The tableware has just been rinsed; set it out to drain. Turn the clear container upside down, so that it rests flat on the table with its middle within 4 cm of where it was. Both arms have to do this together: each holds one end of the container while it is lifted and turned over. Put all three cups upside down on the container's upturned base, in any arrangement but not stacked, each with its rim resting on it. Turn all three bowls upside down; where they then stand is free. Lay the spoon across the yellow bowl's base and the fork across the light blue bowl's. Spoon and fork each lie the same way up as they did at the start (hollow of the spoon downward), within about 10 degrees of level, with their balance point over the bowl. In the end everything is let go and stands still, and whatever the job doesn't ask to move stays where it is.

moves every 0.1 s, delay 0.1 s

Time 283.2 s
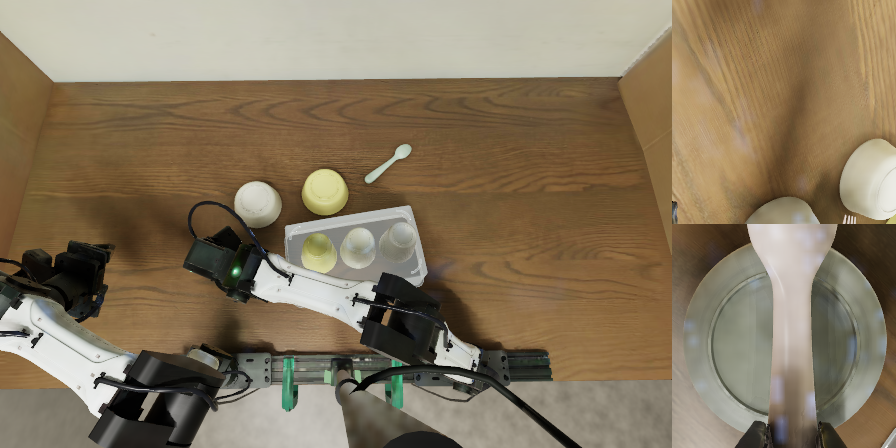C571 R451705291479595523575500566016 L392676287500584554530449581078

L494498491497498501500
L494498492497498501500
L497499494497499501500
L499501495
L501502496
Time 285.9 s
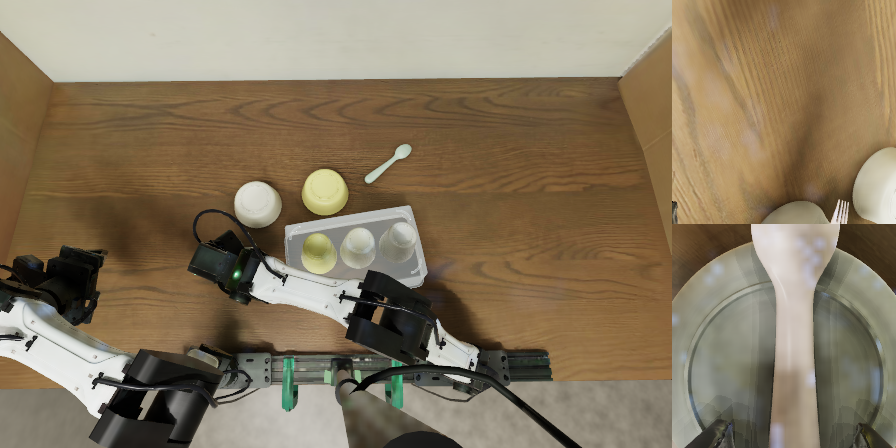C571 R450714292479595525575499566041 L390676285497586551529452583079

R505508496498500497500
R504501497498502498500
R504494498498503498500
R503476503498507497500
R500458508499510498500
R496447525502513501500
R501446538503515501500
R512462546503516499500
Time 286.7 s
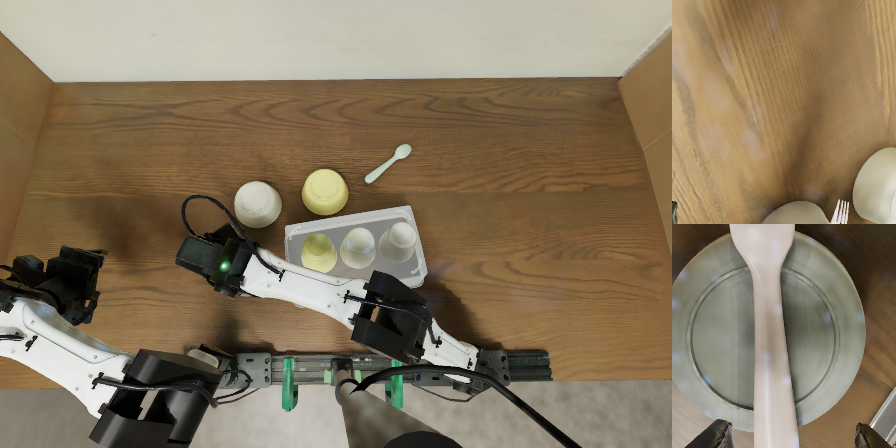C571 R453700294489597523580495560041 L390676285497586551529452583079

R518476548503517499500
R520485541502515498500
R522489536502515498500
R525491535503516499500
R525492532503516500500
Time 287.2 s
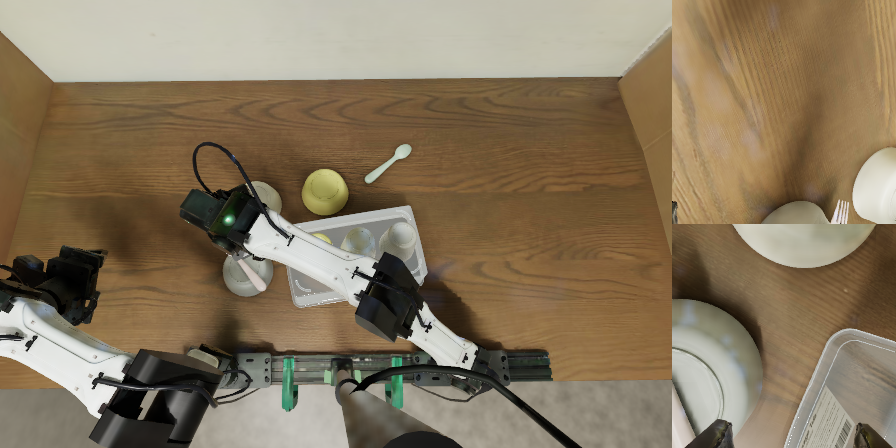C571 R461694310498596527589490544041 L390676285497586551529452583079

R529494532503518500500
R532496531503519500500
R532497527502518500500
R536499525502519500505
R536496526503520501505
